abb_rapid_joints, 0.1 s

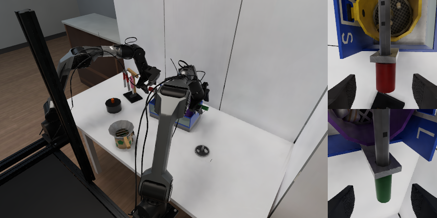R joints 23 121 -101 -25 60 -61, 484 -195 150, 38 -23 -89, 92 10 37, 69. L joints -22 120 -106 -1 63 63, 453 113 146, 22 -14 -96, -97 -10 -21, 69. Camera -252 -534 764, 61 48 -63, 62 -78 0
T_ROB_R: MoveAbsJ [23.0,120.6,-101.0,-25.5,59.7,-60.6], vmax, fine, tool0;
T_ROB_R: g_MoveTo 69.2;
T_ROB_L: MoveAbsJ [-21.7,120.3,-105.6,-1.3,62.7,63.4], vmax, fine, tool0;
T_ROB_L: g_MoveTo 69.2;

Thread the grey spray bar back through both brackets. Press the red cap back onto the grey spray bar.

T_ROB_R: MoveAbsJ [22.0,104.3,-84.4,-19.8,55.4,-52.0], vmax, fine, tool0;
T_ROB_R: g_MoveTo 70.3;
T_ROB_L: MoveAbsJ [-17.2,109.4,-99.4,-5.4,65.1,62.1], vmax, fine, tool0;
T_ROB_L: g_MoveTo 69.8;
